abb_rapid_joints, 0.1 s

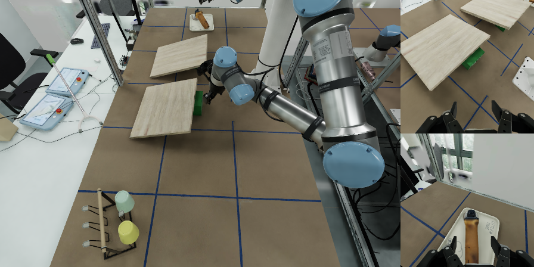R joints 53 -119 122 -76 79 106, 398 -797 213, 34 -63 -70, -89 -46 -1, 75. L joints -56 -75 -135 -114 -133 -14, 334 416 292, 7 -32 -95, -73 -66 16, 74. Camera 374 1121 1000, 3 -57 -82, -100 -3 -1
T_ROB_R: MoveAbsJ [53.5,-118.6,121.7,-76.5,78.7,105.9], vmax, fine, tool0;
T_ROB_R: g_MoveTo 74.7;
T_ROB_L: MoveAbsJ [-55.7,-75.0,-134.8,-114.2,-133.0,-14.1], vmax, fine, tool0;
T_ROB_L: g_MoveTo 74.1;

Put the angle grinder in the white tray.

Stop;
